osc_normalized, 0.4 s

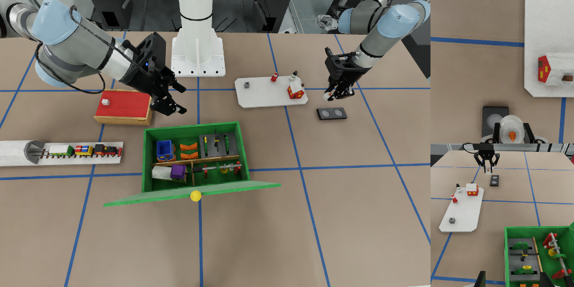R 456 -44 252, -1 66 -75, 100 3 2, 74. L 331 531 111, 0 0 -100, -100 -5 0, 34. Camera 804 7 707, -41 7 -91, 6 100 5

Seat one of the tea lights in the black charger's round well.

[-0.038, 0.072, 0.044, 0.139, 0.001, -0.011, -0.68, 0.039, 0.100, -0.080, 0.000, 0.000, 0.000, 1.00]
